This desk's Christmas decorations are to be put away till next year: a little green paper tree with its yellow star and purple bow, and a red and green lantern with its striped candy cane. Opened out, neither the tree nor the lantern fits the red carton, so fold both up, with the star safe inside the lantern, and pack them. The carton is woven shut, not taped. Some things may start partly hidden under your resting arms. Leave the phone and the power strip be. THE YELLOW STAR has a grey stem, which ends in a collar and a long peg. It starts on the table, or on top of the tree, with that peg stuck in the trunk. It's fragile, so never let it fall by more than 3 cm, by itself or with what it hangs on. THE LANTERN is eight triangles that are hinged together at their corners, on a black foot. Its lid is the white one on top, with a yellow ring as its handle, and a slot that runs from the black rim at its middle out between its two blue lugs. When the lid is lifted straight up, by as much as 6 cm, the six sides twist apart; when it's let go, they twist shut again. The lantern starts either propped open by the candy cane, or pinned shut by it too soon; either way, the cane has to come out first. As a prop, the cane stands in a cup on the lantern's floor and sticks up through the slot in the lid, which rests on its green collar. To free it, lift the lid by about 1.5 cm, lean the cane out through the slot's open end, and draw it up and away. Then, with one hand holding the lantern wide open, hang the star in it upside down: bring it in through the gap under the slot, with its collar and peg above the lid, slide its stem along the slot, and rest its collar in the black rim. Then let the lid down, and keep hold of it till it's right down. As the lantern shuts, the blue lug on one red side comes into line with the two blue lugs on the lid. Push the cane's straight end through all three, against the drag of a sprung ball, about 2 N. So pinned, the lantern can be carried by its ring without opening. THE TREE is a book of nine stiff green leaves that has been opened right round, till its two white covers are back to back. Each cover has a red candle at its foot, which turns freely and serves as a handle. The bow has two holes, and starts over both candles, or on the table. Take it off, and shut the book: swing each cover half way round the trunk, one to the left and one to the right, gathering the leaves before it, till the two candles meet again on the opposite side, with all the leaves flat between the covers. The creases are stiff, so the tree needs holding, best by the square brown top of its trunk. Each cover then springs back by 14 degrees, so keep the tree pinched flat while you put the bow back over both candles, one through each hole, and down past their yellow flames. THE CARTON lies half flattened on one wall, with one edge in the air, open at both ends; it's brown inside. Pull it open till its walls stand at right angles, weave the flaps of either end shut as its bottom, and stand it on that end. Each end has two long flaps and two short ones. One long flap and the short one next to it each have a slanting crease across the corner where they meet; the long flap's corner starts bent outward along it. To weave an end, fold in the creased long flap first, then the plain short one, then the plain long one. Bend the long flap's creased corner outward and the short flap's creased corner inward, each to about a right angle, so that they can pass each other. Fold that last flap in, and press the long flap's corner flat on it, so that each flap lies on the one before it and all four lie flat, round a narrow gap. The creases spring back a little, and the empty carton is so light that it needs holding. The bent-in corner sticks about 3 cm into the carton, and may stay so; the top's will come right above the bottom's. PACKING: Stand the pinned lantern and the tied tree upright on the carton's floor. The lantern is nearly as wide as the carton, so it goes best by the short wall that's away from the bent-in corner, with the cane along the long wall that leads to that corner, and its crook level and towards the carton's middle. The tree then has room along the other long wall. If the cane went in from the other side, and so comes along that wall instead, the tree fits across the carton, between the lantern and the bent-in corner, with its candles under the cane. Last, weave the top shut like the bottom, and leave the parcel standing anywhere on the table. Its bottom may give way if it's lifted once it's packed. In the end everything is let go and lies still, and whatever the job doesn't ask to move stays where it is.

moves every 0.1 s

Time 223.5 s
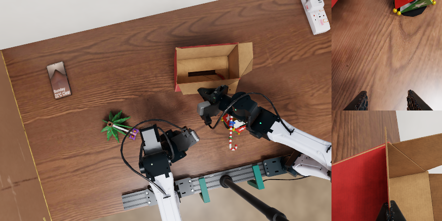C582 R531711297424541551493418556003 L519717255557575533553496415032

R508488502513495502498 L503489505503501500500
R506485502513495504499 L503489505503501500500
R506486501512495504499 L503489505503501499500
R506487502511496503499 L503489505503501499500
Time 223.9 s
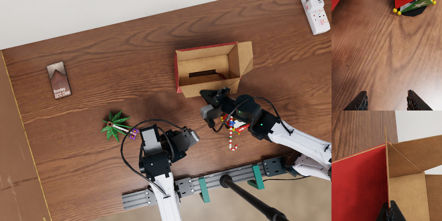C582 R534713296422537550490414550003 L519717255557575533553496415032

R505486502511496503499 L503489505503501499500
R504485503511496504499 L503489505503501500500
R504485503511496504499 L503489505503501500500
R503484504509497504499 L503491504
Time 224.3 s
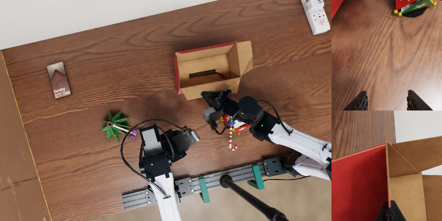C582 R535715295420534549489411545003 L519717255557575533553497415032

R502483504507498503499 L503492504
R501481505506499503499 L503492504
R501480506506500504499 L502494503
R501480506506500504499 L502495502
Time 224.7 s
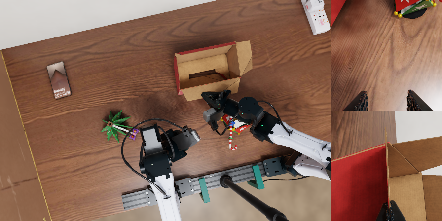C582 R535716294419534547488411544003 L520716256557575533552498415032

R501480507506501504499 L502495502
R501480507506501504499 L502495502
R501480507506501504499 L502495502
R501480507506501504499 L502495502
R501480507506501504499 L501496502
R501483506505501503499 L501498501
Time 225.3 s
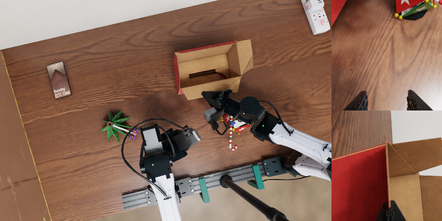C582 R535714295418532548490410542003 L520715256557575534552499415032

R500487504503500502499
R499492503
R499493503
R499493502
R498493502
R498493502
R498493502
R498493502
R498493502
R498493501
R498493501
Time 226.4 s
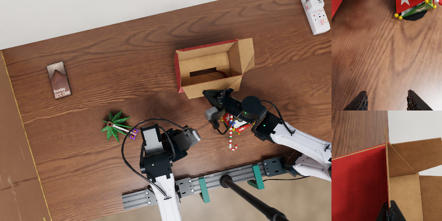C582 R536712295418530549491409540003 L520715256557575534552499415032

R498494501
R498494501
R498495501
R498495502
R495499504497499500499
R493504506493498498499
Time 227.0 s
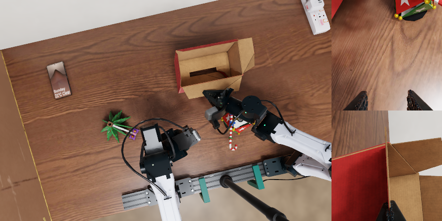C582 R536712296418532548490410541003 L520715256557574534552499415032

R493514500493498498499
R493524493495499498499
R494530493496499498499
R498533494495500497499
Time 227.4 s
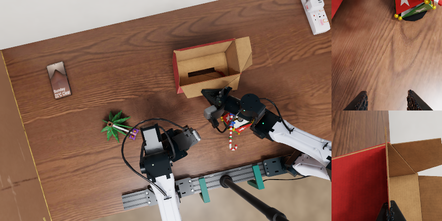C582 R534712296417531547490410542003 L520715256558574534552499415032

R500536494494501496499
R500535494495501496499
R500529494495501497499
R500525494495500497498
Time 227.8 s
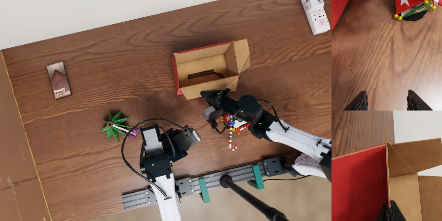C582 R534717296417532547489410542003 L520715256558574534552499415032

R500521495495500497536
R500520495496501497536
R500521495495501497521
R501521495495501496500
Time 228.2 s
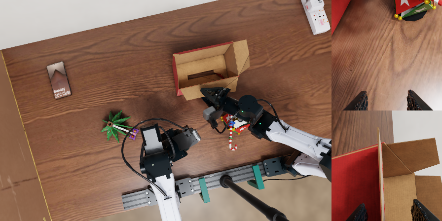C582 R534717296417531547490410542037 L520715256558574534552499415032

R501522495495501496500
R500522495495501496500
R501522495495501496500
R500522495495500496500
R512514492495500497500
R524505489495501497500
R527501486495500498500
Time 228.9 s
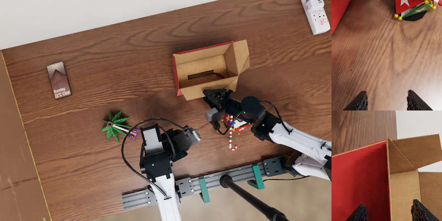C582 R538716294418533547489410543037 L520715256558574534552499415032

R530494486496501500500
R532499484494501499500
R539507485488504500500
R542507490484507503500
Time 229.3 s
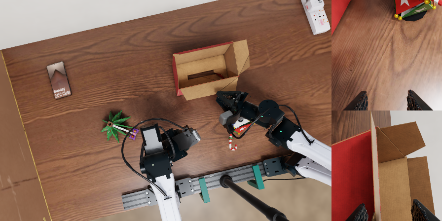C582 R550710291419532549492411545037 L520715256558574534552499415032

R532511493484507504500
R531513493482508505500
R535516492479509505500
R531516493481508504500
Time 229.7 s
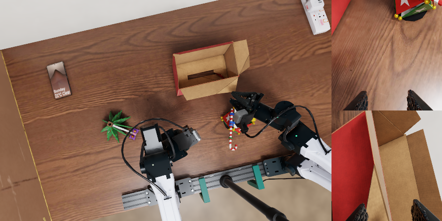C582 R562708291423534553502417556037 L520715256558574534552499415032

R531511494481508507500
R534514494479508507500
R529516493480507506500
R525507494483506507500 L513503507500505499500
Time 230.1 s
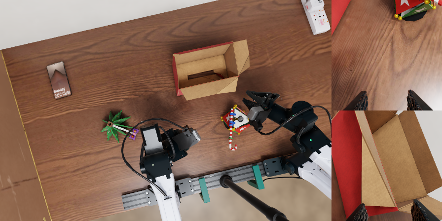C582 R573706292426536557513425565037 L521715257558574534551500414032

R525503495483506507500 L527505513500509499500
R526497497484506508500 L533509515498510499500
R527494497485506509500 L535510513495509499500
R528493497485506510500 L535509512495508500500
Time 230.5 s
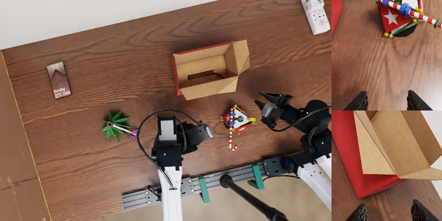C582 R585706292430540559525436573037 L533716261564572526538501407032

R525494497486505509500 L532507512496507501500
R524496497484505509500 L531507513497507502500
R526498497483505509500 L532507514497508503500
R524498498485505509500 L530508514497507503500
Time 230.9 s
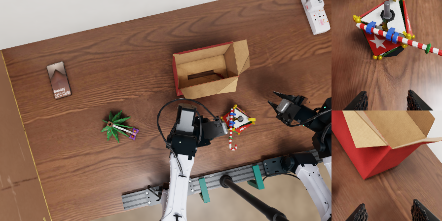C582 R595706292434545560536448578037 L544717264567572518527499404032

R525496498486504509500 L531508515498508503500
R527496498486504509500 L533509516499508503500
R525496500488504509500 L531509515499508503500
R525495501489503509500 L532509514499509503500
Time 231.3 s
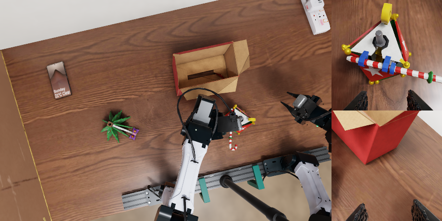C582 R608705291438550560550466580037 L558719269569572507513498401032

R527494500489503509500 L534508515500509503500
R526494501491503508500 L533508515500509502500
R527493502492503507500 L532506514500510502500
R527494502492504507500 L529504513501509503500
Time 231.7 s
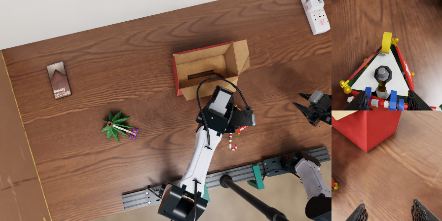C582 R619705291439555557559483579037 L570719273569572500502498400032

R527493504494504506500 L527503510501510503500
R518496503497501504500 L517505505501507503500
R514498502497501504500 L507507504500504503500
R512499501496501504500 L500508503500502503500
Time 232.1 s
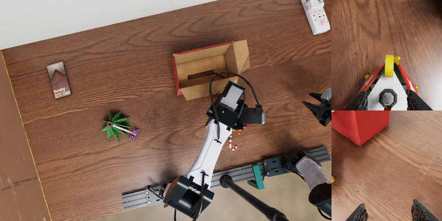C582 R626703291441557558563488577037 L577718275569573496495499400032

R512500501495502505500 L499507503
R511501501496502505500 L499508502
R510501501496502505500 L499508502
R509501501496502504500 L498508502
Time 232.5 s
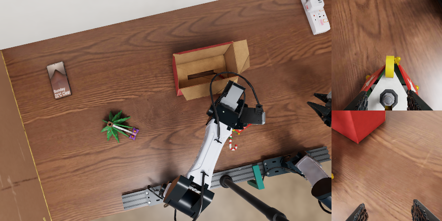C582 R630703291442557558566492575037 L577718275569573496495499400032

R508501501496502504500 L498508502
R508502501495502505500 L498508503
R507502501495502505500 L498508503
R504503501496501504500 L498508503
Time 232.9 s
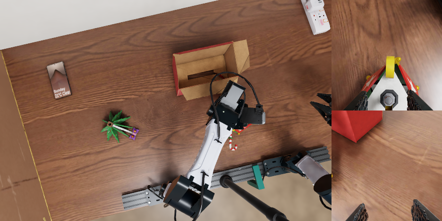C582 R633703291442558558568494573037 L577718275569573496495500400032

R502502501496500503500 L498509502
R501502501496500503500 L498509502
R501502501496500503500 L498508502
R500504501496500504500 L498506502
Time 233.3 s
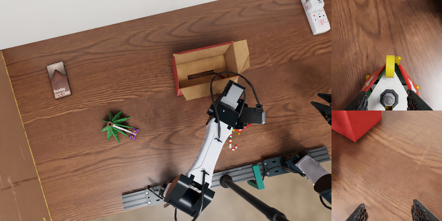C582 R633703291442558558567493574037 L577719275568573495494499400032

R500504501496500504500 L498506502
R500504501496500504500 L498505502
R500503501496500504500 L498504502
R500503501496500504500 L498504502
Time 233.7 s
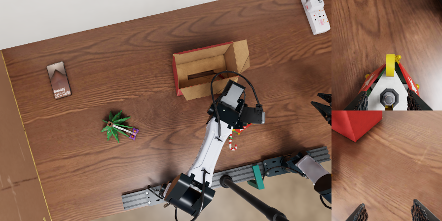C582 R633703291442558558567494574037 L577719275568574495494499400032

R500503501496500504500 L498503501
R500503501497501504500 L499502501
R500503501497501504500
R500502500497501503500
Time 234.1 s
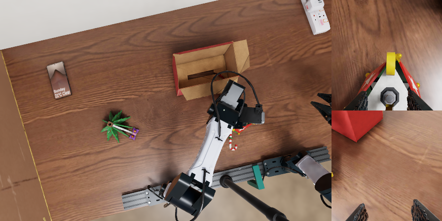C582 R633703291442558557567495574037 L577720275567574495494499400032

R500502500497501503500
R500502500497501503500
R500502500497501503500
R500502501497501503500
R500502501498500502500
hold
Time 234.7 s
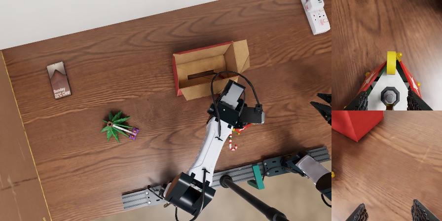C582 R633704291441558556567497574037 L576720275567574495494499400032

hold
hold
hold
hold
hold
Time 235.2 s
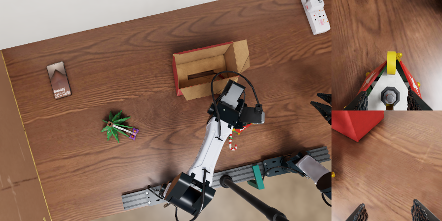C582 R633704291441558556567497574037 L576720275567574495494499400032

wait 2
L505513498
L508524497499500502500
L509530493498500503500
L510532490496500503500
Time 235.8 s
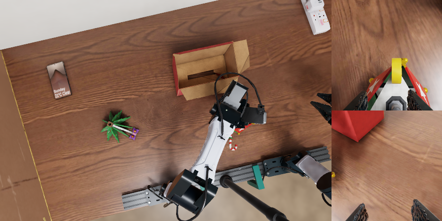C582 R633704291441558556567497574037 L580724276567574496492502400032

L511526492496500502500
L509519493497499501500
L509516494497499501500
L507515494497499500500
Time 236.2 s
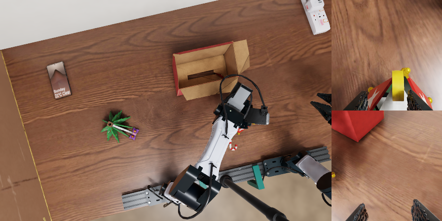C582 R633704291441558556568498574037 L584727276567574496491503400032

L507515494496499500500
L504514494496498501500
L503514492495499501500
L503515491495499501500
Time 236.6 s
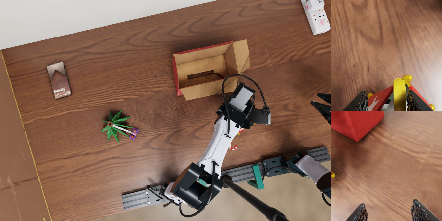C582 R633704291441558556568498574037 L586728276568574496491503400032

L504516491495499501500
L504515491495499501500
L502514491495499502500
L500512492496499501500
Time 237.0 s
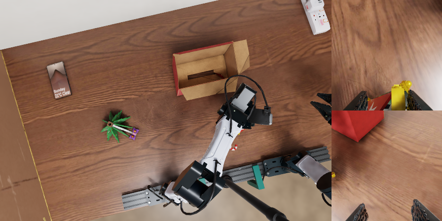C582 R633704291441558556568498574037 L588730276567574495491501400032

L499510493497499501500
L498510493497499501500
L498510493497499501500
L498510493497499501500
L498510492496499501500
L498510492496499501500
L498510492496499501500
L498510493497499501500
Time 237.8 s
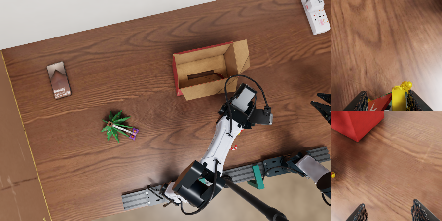C582 R633704291441558556568498574037 L588730276568573495491502400032

L498510492497499501500
L499508494497499501500
L499506495
L499505496
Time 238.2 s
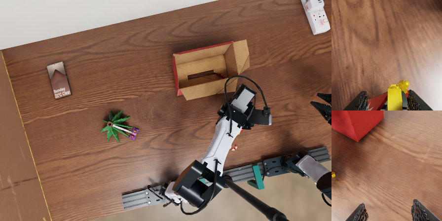C582 R633704291441558556568498574037 L588731275567574494491500400032

L499505496
L499505496
L499505496
L499505496
L499505496
L499503497
L500501499
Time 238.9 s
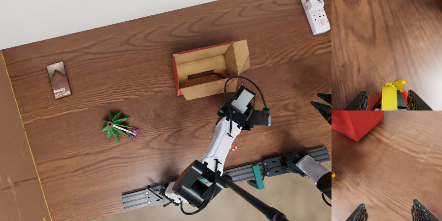C582 R633704291441558556568498574037 L587732274567574493492498400032

L500500499
hold
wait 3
L500499500500500500468
L500499500500500500468
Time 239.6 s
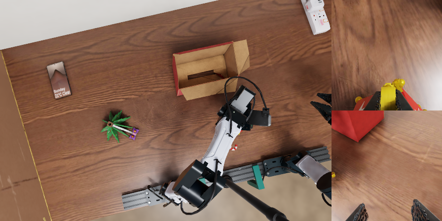C582 R633704291441558556568498574037 L587732274567574493492498400011

L500499500501500500489
L500499500501500500491
L500499500500500500491
L500499500500500500491
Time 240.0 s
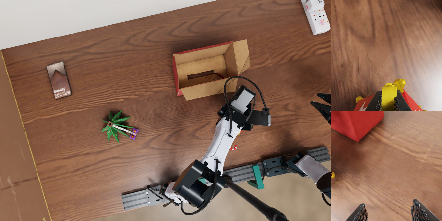C582 R633704291441558556568498574037 L587732274567574493492498400010

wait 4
L497482498501495499491
L494464495501490499491
L494445499504486497491
L497429504507484495491
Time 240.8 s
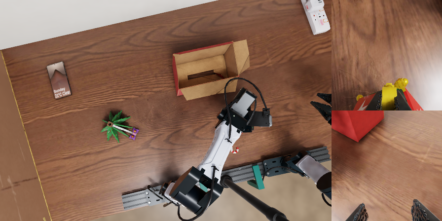C582 R633704291441558556568498574037 L586727273566575498501497400010

L497427507508483493491
L494431507506483493491
L489441509506480494491
L485449510506477494491
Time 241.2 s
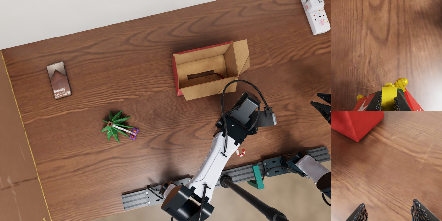C582 R633704291441558556568498574037 L583717273566575509515498401010

L479451512506474494491
L474455513505472495491
L470459514504470495491
L467460515504470496491
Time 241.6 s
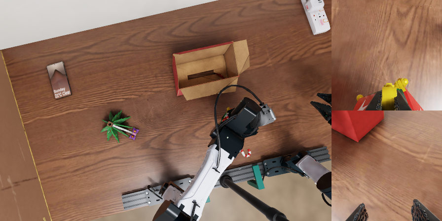C582 R633704291441558556568498574037 L576706275562573529542501409010

L465459516504469496491
L463457517505468495491
L461455519506468495491
L460451519507468495491
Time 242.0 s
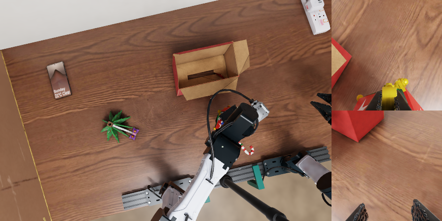C582 R633704291441558556568498574037 L567701277552573544565500424010

L459447520508467495491
L460439522511467494491
L460437523512466493491
L458439523511466494491
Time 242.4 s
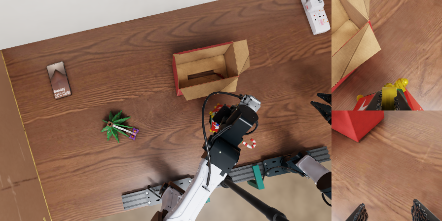C582 R633704291441558556568498574037 L560695280539574555581500442010

L457443522510466495491
L457445521510466495491
L459447520510466496491
L459451519510466496491
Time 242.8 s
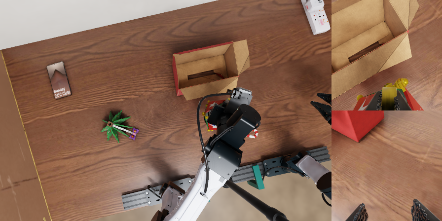C582 R633704291441558556568498574037 L549684283520572567596501471010

L459454520510466496491
L458455519510466497491
L459456522510467497491
L461458524511468497491
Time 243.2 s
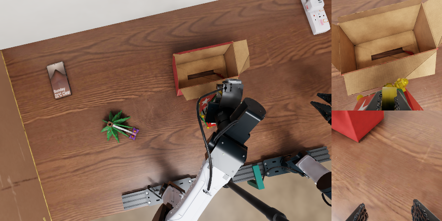C582 R633704291441558556568498574037 L541677287501571570600501498010

L467461533513477496491
L471463540514486495491
L477468531512492497491
L480472531510495499491
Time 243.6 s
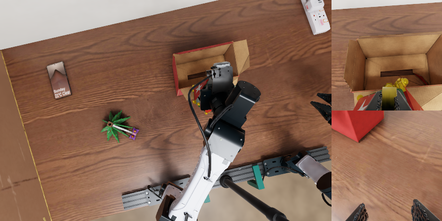C582 R633704291441558556568498574037 L535674297492567574599497513010

L484474534510498500491
L485475533510499500491
L483480533508499502491
L484482532507500502491
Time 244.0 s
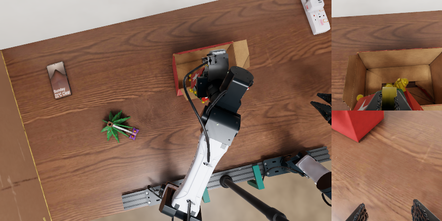C582 R633704291441558556568498574037 L532675308492565575599497514010

L485480532508499501491
L486483527508499502491
L489483522508500502491
L490481518508499502491
